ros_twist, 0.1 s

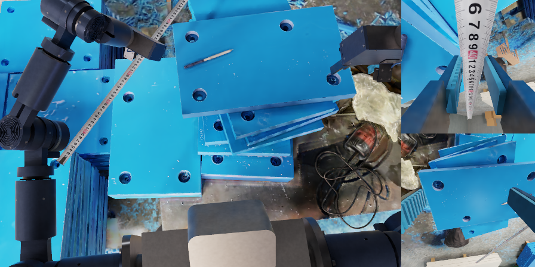R 377 -309 585, 16 15 -97, 0 99 15, 79. L 595 140 402, 40 -26 -88, 58 81 3, 21. Camera 45 33 1269, 30 -1 -95, -8 -100 -1

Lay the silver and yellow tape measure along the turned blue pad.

right_twist: {linear: {x: 0.000, y: 0.000, z: 0.000}, angular: {x: 0.00, y: 0.00, z: 0.00}}
right_gripper: {position: 0.080}
left_twist: {linear: {x: -0.102, y: -0.210, z: -0.028}, angular: {x: 0.05, y: -0.02, z: -0.99}}
left_gripper: {position: 0.010}
